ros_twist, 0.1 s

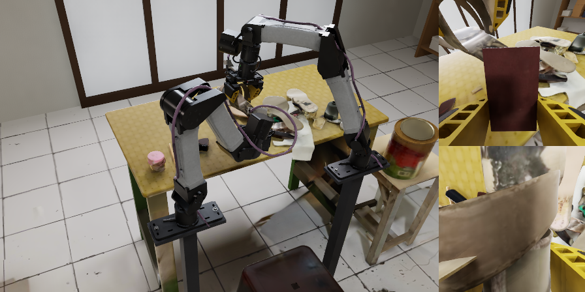R 299 -13 162, -2 17 -99, 8 -98 -17, 63. L 193 -13 94, 80 -49 -34, -54 -84 -5, 54. Camera -729 521 874, 72 -32 -62, -40 -92 0

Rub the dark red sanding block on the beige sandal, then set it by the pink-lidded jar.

right_twist: {linear: {x: 0.000, y: 0.000, z: 0.000}, angular: {x: 0.00, y: 0.00, z: 0.00}}
right_gripper: {position: 0.022}
left_twist: {linear: {x: 0.000, y: 0.000, z: 0.000}, angular: {x: -0.04, y: 0.00, z: 0.00}}
left_gripper: {position: 0.013}
